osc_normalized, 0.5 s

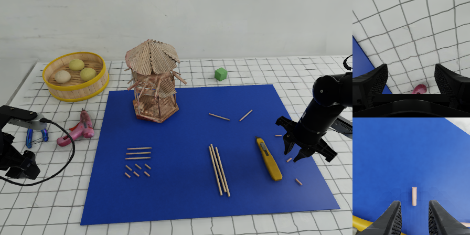R 329 -258 40, -2 -1 -100, -83 -56 2, 21. L 269 396 107, 11 -5 -99, 31 95 -2, 70. Camera 27 60 535, 66 -2 -75, -3 -100 0

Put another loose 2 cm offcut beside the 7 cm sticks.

[0.006, -0.003, -0.147, 0.000, 0.000, 0.000, 0.56, 0.000, 0.000, 0.000, 0.000, 0.000, 0.000, -0.40]
